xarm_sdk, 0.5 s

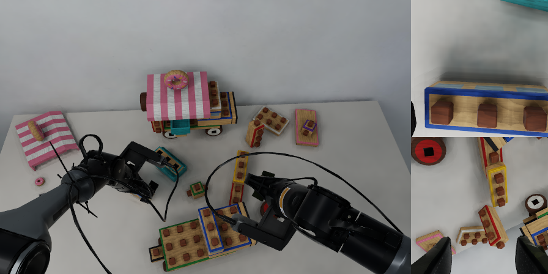R 255 -131 216, 53 5 -84, 36 89 28, 45. L 357 187 48, 27 -5 -96, -49 -87 -9, 99. Camera 14 15 800, 54 -3 -84, -5 -100 0
right.set_servo_cartesian([255.4, -130.7, 216.0, 161.7, 27.2, 149.1])
right.set_gripper_position(381)
left.set_servo_cartesian([357.3, 187.1, 48.3, -174.8, -14.9, -30.9])
left.set_gripper_position(843)

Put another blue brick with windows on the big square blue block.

right.set_servo_cartesian([255.3, -130.9, 216.1, 161.7, 27.2, 149.0])
right.set_gripper_position(389)
left.set_servo_cartesian([361.7, 185.9, 32.7, -179.2, -15.0, -31.3])
left.set_gripper_position(850)
